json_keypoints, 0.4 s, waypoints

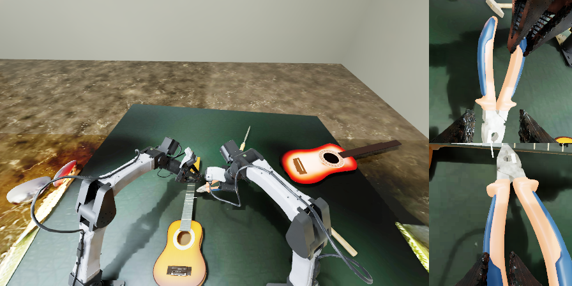R 343 -94 176, 15 35 -92, 99 -1 16, 17. L 379 6 179, -20 -88 -42, -95 6 32, 36. Camera -77 -66 857, 70 1 -71, 2 -100 1
{"right": {"points": [324.7, -136.2, 286.6, 324.8, -94.3, 172.6, 361.4, -94.5, 178.6]}, "left": {"points": [403.0, 111.8, 229.4, 352.0, 7.7, 187.7, 405.3, 4.0, 169.6]}}

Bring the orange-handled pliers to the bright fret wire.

{"right": {"points": [324.7, -136.2, 286.5, 333.2, -94.4, 173.9, 353.0, -94.5, 177.1]}, "left": {"points": [405.2, 59.2, 218.5, 360.3, -45.8, 172.2, 413.2, -46.1, 155.1]}}
